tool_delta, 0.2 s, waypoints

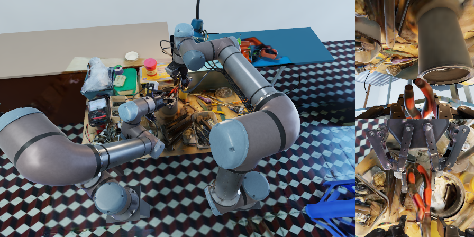R 3 749 639, -6 100 -6, -73 0 69, 49. L -36 775 591, 57 50 65, -75 0 66, 43. Camera 1006, -1 86 50, 100 1 0

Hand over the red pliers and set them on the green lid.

R500500500500500500539 L500500500500500500460
